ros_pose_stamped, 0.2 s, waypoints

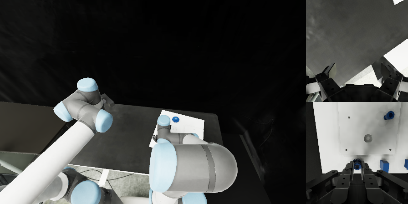R 359 -109 39, 0 0 -100, -27 -96 0, 13. L 336 247 307, 3 0 -100, -68 -74 -2, 85. Camera -127 -43 964, 70 1 -71, 3 -100 3
right_pose: {position: {x: 0.3591, y: -0.1085, z: 0.0385}, orientation: {x: 0.991, y: -0.136, z: -0.001, w: 0.001}}
right_gripper: {position: 0.0134}
left_pose: {position: {x: 0.3355, y: 0.2465, z: 0.3067}, orientation: {x: -0.932, y: 0.363, z: -0.012, w: 0.006}}
left_gripper: {position: 0.0849}

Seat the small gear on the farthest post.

right_pose: {position: {x: 0.3591, y: -0.1085, z: 0.0384}, orientation: {x: 0.991, y: -0.136, z: -0.001, w: 0.001}}
right_gripper: {position: 0.0275}
left_pose: {position: {x: 0.3355, y: 0.2465, z: 0.3066}, orientation: {x: -0.932, y: 0.363, z: -0.012, w: 0.006}}
